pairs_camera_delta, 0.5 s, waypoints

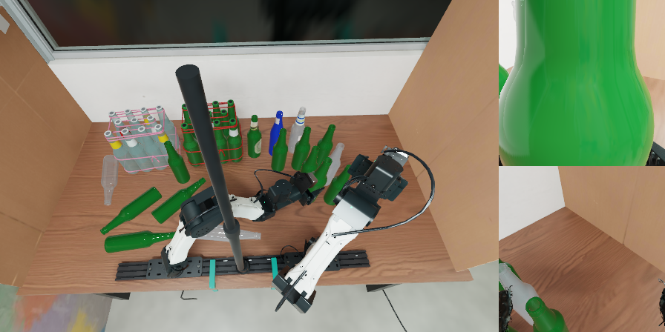R 377 7 712, 61 -38 69, 75 55 -37, 91. L 249 61 926, 88 -36 32, 48 75 -46, 65. Camera 1008, -1 -55 -84

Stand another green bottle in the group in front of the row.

R: position x=-1 y=-1 z=+0 rotation rx=+0.0 ry=-0.1 rz=-0.2 grip=-1 | L: position x=+13 y=+30 z=+53 rotation rx=+0.6 ry=+3.6 rz=-2.4 grip=-41
